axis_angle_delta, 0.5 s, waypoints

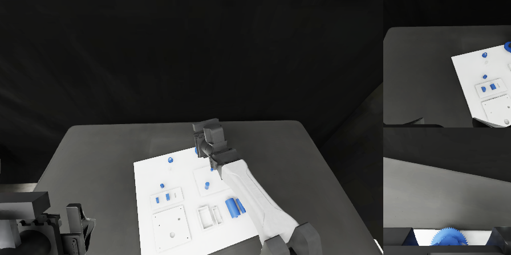R 640 -82 36, 76 20 -62, 25 -97 0, 31. L 341 243 228, 76 -2 -65, -3 -100 0, 74. Camera 269 -7 642, 63 -4 -77, -6 -100 1

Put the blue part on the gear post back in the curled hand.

right position: 0.0 0.0 -0.5; rotation: -0.05 0.39 -0.92 0.5; gripper: 4.7
left position: 0.0 0.0 0.0
